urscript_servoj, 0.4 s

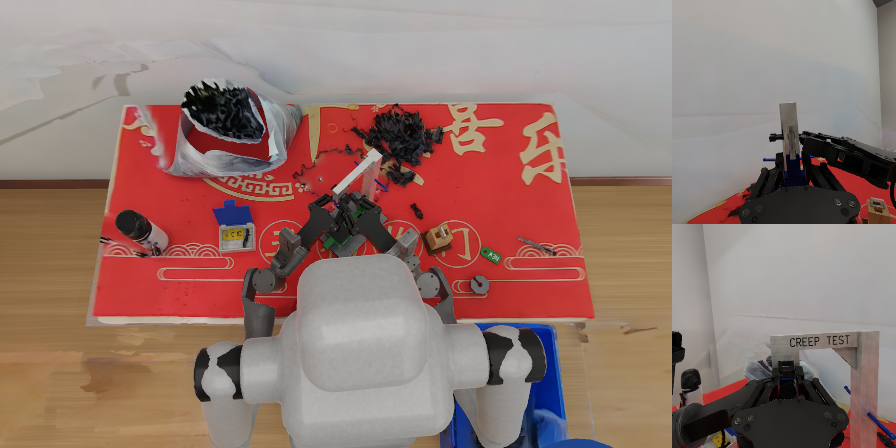R joints -29 10 -18 -121 6 -17 20, 347 0 312, 71 62 34, 66 -75 0, 20. L joints 25 10 12 -118 -16 -15 -35, 364 15 291, 63 -69 35, -74 -67 1, 23. Camera 0 44 1200, 32 -1 -95, -5 -100 0
servoj([-0.5053, 0.1692, -0.3187, -2.1116, 0.1063, -0.3046, 0.3478]) # right
rq_move(185) # right
servoj([0.4307, 0.1748, 0.2108, -2.0572, -0.2745, -0.2573, -0.6141]) # left
rq_move(175) # left

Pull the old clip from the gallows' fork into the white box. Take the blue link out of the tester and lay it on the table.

servoj([-0.5269, 0.1778, -0.3115, -2.1241, 0.1123, -0.3136, 0.3496]) # right
rq_move(255) # right
rq_move(255) # left
